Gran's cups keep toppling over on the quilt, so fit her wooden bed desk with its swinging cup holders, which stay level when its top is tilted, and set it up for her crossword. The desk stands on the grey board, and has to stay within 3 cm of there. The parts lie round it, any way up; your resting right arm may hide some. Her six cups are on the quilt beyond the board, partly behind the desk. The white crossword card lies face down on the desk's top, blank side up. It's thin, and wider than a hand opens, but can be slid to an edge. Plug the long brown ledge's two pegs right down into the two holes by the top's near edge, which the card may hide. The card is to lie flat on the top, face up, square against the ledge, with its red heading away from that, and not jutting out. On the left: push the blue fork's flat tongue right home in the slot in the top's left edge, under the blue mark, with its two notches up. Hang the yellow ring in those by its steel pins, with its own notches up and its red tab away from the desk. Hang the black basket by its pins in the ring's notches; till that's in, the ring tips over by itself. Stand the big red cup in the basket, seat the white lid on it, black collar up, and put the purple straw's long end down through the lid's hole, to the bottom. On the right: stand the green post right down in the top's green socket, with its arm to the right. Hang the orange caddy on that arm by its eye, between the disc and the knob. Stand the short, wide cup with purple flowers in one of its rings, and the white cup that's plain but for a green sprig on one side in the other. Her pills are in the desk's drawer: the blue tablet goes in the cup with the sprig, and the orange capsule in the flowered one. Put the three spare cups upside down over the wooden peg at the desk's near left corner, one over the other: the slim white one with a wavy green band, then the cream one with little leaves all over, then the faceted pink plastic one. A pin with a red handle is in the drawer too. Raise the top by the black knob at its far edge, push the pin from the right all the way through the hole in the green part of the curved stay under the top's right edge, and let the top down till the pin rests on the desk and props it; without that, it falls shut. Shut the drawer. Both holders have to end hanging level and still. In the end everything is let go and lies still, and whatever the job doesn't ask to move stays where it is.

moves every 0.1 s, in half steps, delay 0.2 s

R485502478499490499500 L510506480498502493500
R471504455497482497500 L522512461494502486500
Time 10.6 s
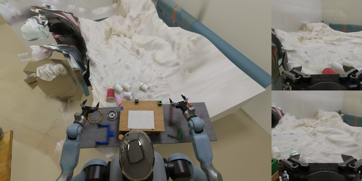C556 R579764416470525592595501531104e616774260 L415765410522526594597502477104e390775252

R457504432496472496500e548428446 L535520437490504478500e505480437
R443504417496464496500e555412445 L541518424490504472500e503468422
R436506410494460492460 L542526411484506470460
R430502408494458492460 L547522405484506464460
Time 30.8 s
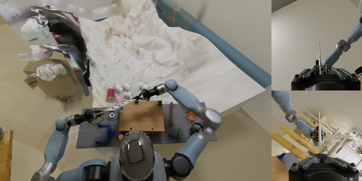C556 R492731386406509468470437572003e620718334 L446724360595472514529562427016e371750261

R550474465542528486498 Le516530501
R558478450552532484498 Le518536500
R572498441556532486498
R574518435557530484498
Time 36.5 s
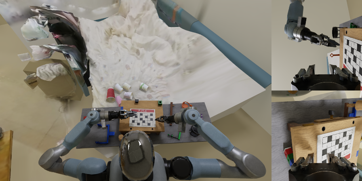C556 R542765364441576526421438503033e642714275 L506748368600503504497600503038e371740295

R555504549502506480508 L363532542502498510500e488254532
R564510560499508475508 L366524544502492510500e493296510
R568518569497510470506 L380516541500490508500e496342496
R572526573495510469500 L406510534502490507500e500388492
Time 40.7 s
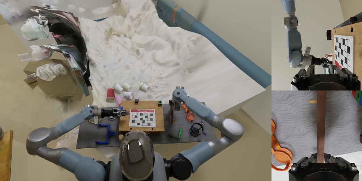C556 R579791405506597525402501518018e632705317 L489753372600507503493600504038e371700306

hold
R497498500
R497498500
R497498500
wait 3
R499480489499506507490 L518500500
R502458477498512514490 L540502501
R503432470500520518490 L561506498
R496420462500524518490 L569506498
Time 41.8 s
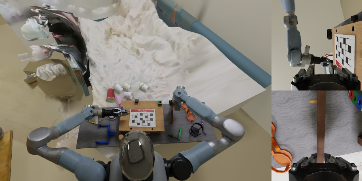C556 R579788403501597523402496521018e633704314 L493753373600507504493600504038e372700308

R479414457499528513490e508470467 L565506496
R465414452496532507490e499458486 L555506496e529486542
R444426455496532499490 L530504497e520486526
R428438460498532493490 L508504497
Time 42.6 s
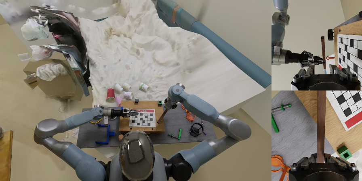C556 R555761384507598518424494565018e624685319 L507754373600507503493600504038e379696319

R411478485503532494490 Le510482509
R410480487504530498490e410422535
R424484491504526501490e420426517
R446484497506522500490
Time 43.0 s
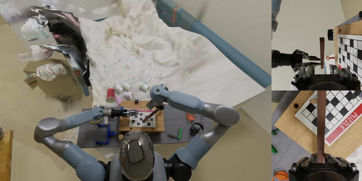C556 R536757380513598516441495580018e608669328 L507754373600507503493600504038e379695319

R473492500501514501490
R489496503e489488498
R499500504e497490495
R502498504
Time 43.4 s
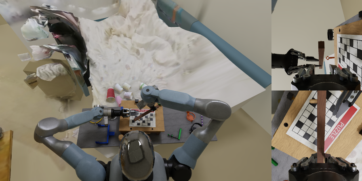C556 R531756379514598516448494585018e600662330 L507754373600507503493600504038e379694319

hold
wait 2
L526500501
L547500502499500501500
L544502493
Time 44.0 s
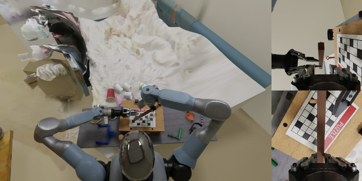C556 R531756380514598516448493585018e600662330 L508754374600507504493600504038e380694320

L535502494
L530504497
L529502494
L525502496
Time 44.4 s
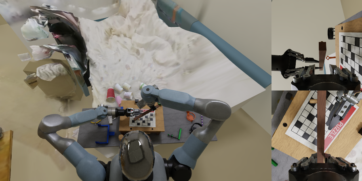C556 R531756380514598516448493585018e600662330 L516754374600508504492600503038e384693325

L521502495
L512502495
L511502497
L515502498
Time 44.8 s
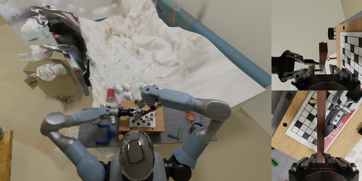C556 R531756380514598516448493585018e600662330 L519754374600508504492600503038e386693328

L518502498
L514502496
L508502497499502501462
L503502497499502501462
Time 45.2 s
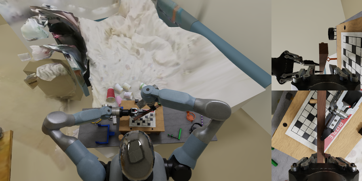C556 R531756380514598516448493585018e600662330 L522755374600508503492600503038e388693329

L501500499500500500473
L500502500501500501487
L500502500501500501487
L500502500500500500487
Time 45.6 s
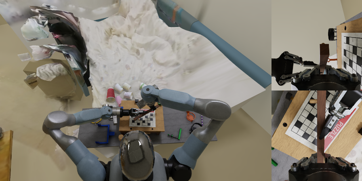C556 R531756380514598516448493585018e600662330 L522755374600508503492600503014e388693330

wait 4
R500500500500500500515
R500500500500500500515
R500500500500500500513
hold
hold
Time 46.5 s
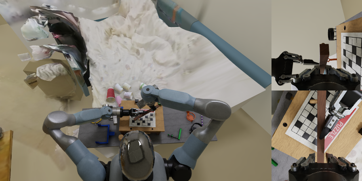C556 R531756380514598516448494585031e600662330 L522755374600508503492600503014e388694330

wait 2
R497478495 L493510475514504505490
R494456492 L486520453529510510490
R488442495e481450461 L479522430543516515490
R490442496e473442455 L476520422556520518490
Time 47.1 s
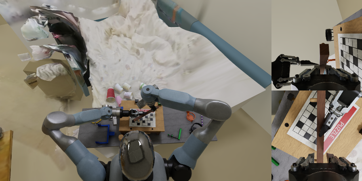C556 R530751378514598515448494585031e599658327 L520758367599513500487597519014e385693326

R495452514514486494500 L476512428563522516490e462494447
R492464527521472489500 L477504436565524515490e464498447
R487476542527456484500e471456463 L482494454566524513490
R486478557533446481500e475458459 L488490465567526515490
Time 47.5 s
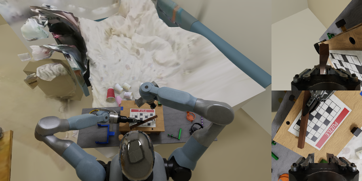C556 R529743380516596524439490579031e595651321 L515762355596527494482580557014e380691319

R501498574534440480540 L490494478567526515490
R508518585530436481540 L492496485567526512490e487492472
R517544585523438486539 L495502490564526512490e489498479
R519560587519442488520 L500504494563524511490
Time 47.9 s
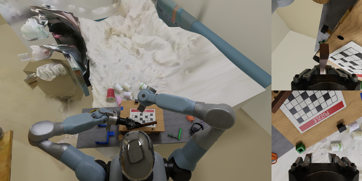C556 R527740397510584554410484542061e595648317 L512763351591541493490540591014e377688312

R524576584515448486509e538542521 L504508496551518508490
R523580582513452488500 L505512494540514509490
R524584581511454491500 L504508493520508505490
R526584582511458491500 L504500493504504501490
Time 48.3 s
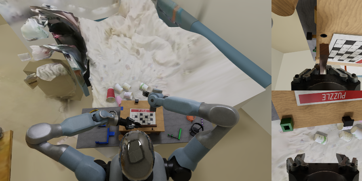C556 R529751417492574567400490499080e603656321 L512765351587550498501502600014e376687310

R529588582509462490500
R524590581509462490500
R524592581509462490500
R524594581509464490500
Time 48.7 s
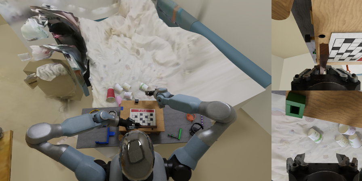C556 R531766433475569568406499466080e605666329 L512765350587550498503500600014e377687310

R519594581512466489500
R516594581512466489500
R513598576512464489500
R514596580513464488500
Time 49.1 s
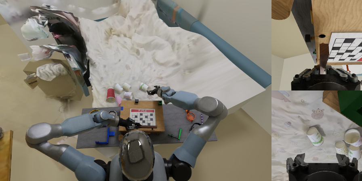C556 R532785448461566564419509442080e601678341 L512765350586550498503500600014e377686310

R511596574513466488500
R507592570515468489500
R505578558512476489500
R505564548511480491500
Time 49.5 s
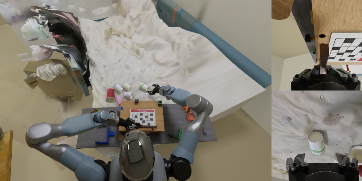C556 R531803462448563559439521424080e592693352 L512765350586550498503500600014e377686310

R503530530507490495500
R509512514
R503500503
hold
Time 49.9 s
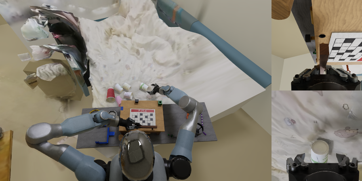C556 R531811467446562557446527420080e587704357 L512765350586550498503500600014e377686310

hold
L500514500
L500524500
L499524499
L499514501
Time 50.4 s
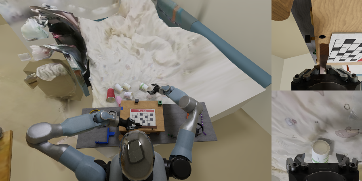C556 R531811468446562557446527420080e587704357 L512767350586550498503500600014e377687311

L499510501
L499510501
L500510500
L501512501
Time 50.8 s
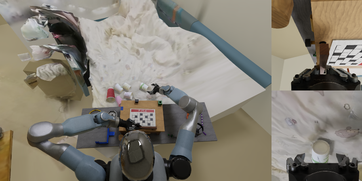C556 R531811468446562557446527420080e587704357 L512769350586550497503500600014e377688312

L500516500
L499516501
L499514501
L499512501
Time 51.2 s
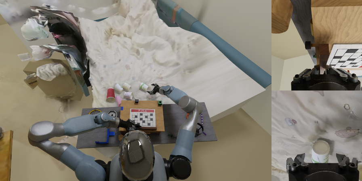C556 R531811468446562557446527420080e587704357 L512771350586550497503500600014e378688313

L500508500
L500504500
hold
hold
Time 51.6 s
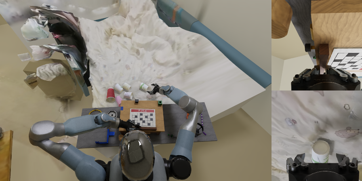C556 R531811468446562557446527420080e587704357 L512773350587550498503500600014e378689314

L500502500500500500515
L500502500500500500515
L500502500500500500513
hold
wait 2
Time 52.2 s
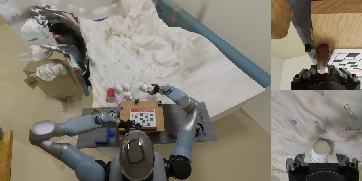C556 R531811468446562557446527420080e586705357 L512773350586550497503500600027e377689313

hold
R489514509500502500500 L473484503
R480528517499506501500 L449470503
R484524512 L461476508
R488518516 L462474506
R487516523 L450470501
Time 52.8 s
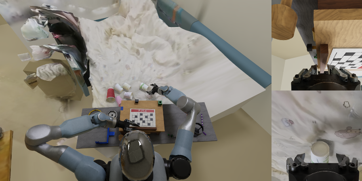C556 R528815469447562558444526421080e584708359 L506769350587550498503500600027e374690306

R487514515 L461474508
R493510510 L485490505
R498506511
R495506506500500500494
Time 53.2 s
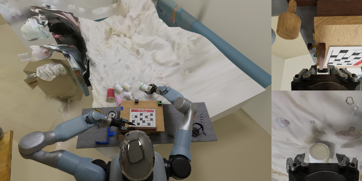C556 R526817472448562558444526422080e580712360 L499766350587550497503500600027e370691299

R497502503500502500494
R500500503500502500488
R497500500500500500488
R497498500500498500488
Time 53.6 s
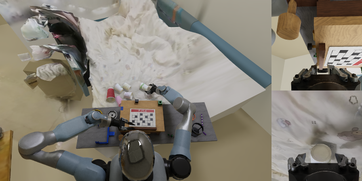C556 R526818473448562559443526422071e580713360 L499766350587550498503500600027e370691299

R500498500500500500488
R501498501501500501488
R500498500500500500488
R500500500500500500488
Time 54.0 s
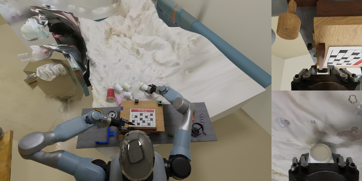C556 R526818473448562558443526422055e580713360 L499766350586550498503500600027e370691298

R500500500500500500488
R500500500500500500488
R500500500500500500494
R500500500500500500494
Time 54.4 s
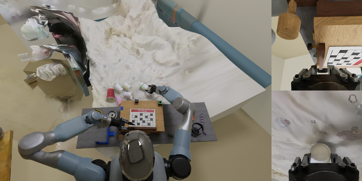C556 R526818473448562558443526422049e580713360 L499766350586550498503500600027e370691298

R500482500500500500494
R500468500500500500504
R503460503
R504478501
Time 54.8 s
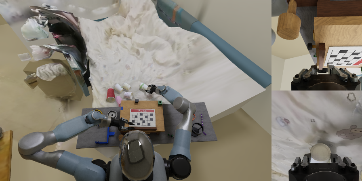C556 R525815473448563558444526422049e580711360 L499766350586550498503500600027e370691298

R503484500
R504486498
R504480501
R504484501
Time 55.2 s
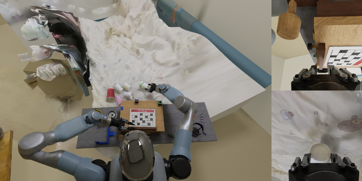C556 R525811473448562558444526422049e581707360 L499766350586550498503500600027e370691298

R503486500
R504484498
R504484498
R503492500
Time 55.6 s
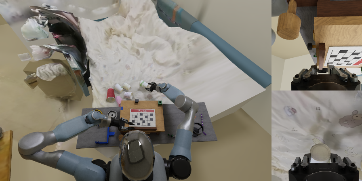C556 R525807473448562558443526422049e581705359 L499766350586550498503500600027e370691298

hold
hold
hold
hold
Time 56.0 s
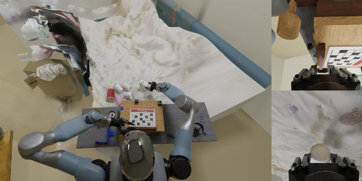C556 R526807473448562558443526422049e583702358 L499766350586550498503500600027e370691298

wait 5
R496480483495504503500 L493492526496490502500
R491460465486510506500 L486482549493480502500
R481432446479516511500 L476474581490468502500
R472420432475518513500 L471470598486460504500
R467414422472520513500 L468472611485456505540
R466412418472522513500 L465476614483456504540e503500508
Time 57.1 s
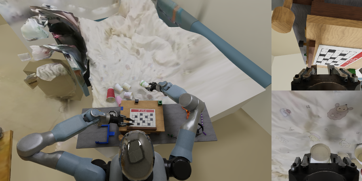C556 R525797464451568555433511427049e587691354 L495762363585552511482510598027e370690297

R466410416474522511500 L465484617482456505540e507500522
R465412413472520510500 L467488618480454504529
R465414413472520510500 L471496616480456501517
R468414415474522509500 L470506615480456501508
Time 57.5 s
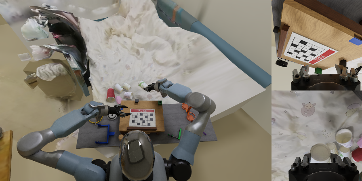C556 R520781447454575548421491440049e593676344 L488759386576558529451522585078e372688301

R467418414473522506500 L468518616479454503500
R465418413473522506500 L471520616477454501500
R464422411473522506500 L475530615476456500500e539500570
R467424411473522503500e472426448 L477536613476454500500e544508574
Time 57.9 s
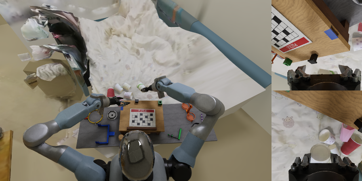C556 R514763428458582539411473462049e595661333 L482762411563565543425535556085e379685313

R467428408473522500500e457422446 L482546610477454498500
R471430410472522499500 L485550607479456497500
R468438407469524499500 L485560604477454496500
R467442408470524497500 L485566604477454496500
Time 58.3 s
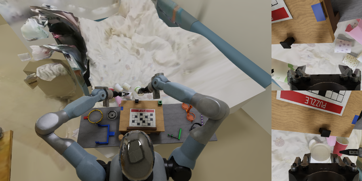C556 R507750408462589526408465486049e588649323 L478772432549572549413544522085e390686328

R466448406469522496500 L491572597477454496500
R466454403467522495500e470472470 L493576595477454496500e569556573
R463464403464522495500e484488488 L498582589478456494500e572570570
R454466402462522498500 L501586586480454493500
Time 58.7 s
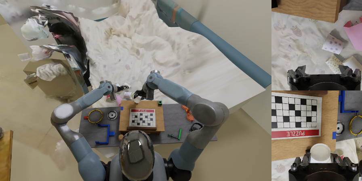C556 R500741387467594508407466512049e579640316 L477786450535579550413547486085e404694342

R454480402460522497500 L500588578481456494500
R451490402459522495500e493512526 L504584573481458494500
R451508402455520497500e505530548 L500572559486466495500
R443518398450518501500 L500558548490472496500
